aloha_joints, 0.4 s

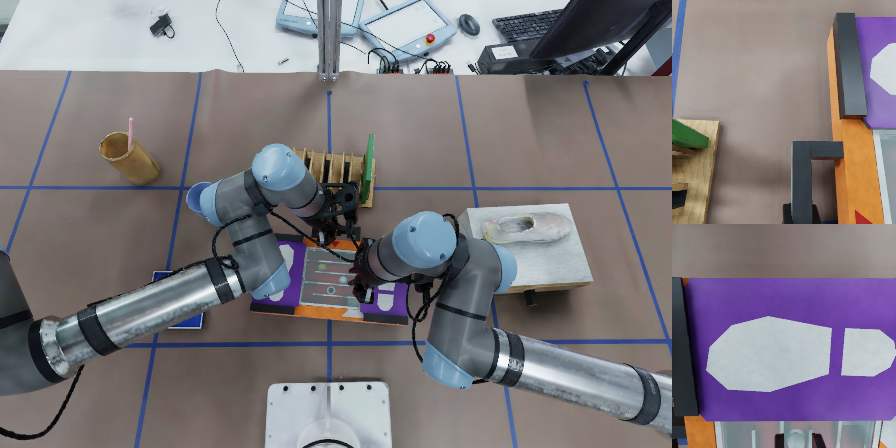R joints 23 -60 101 -73 108 172, 340 -61 85, 2 26 -96, -100 10 0, 25. L joints -32 -139 -70 -123 -119 18, 465 -23 49, -2 -33 -94, -100 8 0, 15. Camera 191 -3 820, 35 -2 -94, -2 -100 2
[-0.555, -2.423, -1.226, -2.150, -2.078, 0.320, 0.17, 0.402, -1.053, 1.770, -1.281, 1.879, 3.009, 0.28]

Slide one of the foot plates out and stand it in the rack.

[-0.556, -2.421, -1.228, -2.148, -2.080, 0.322, 0.00, 0.404, -1.098, 1.779, -1.245, 1.880, 3.009, 0.29]
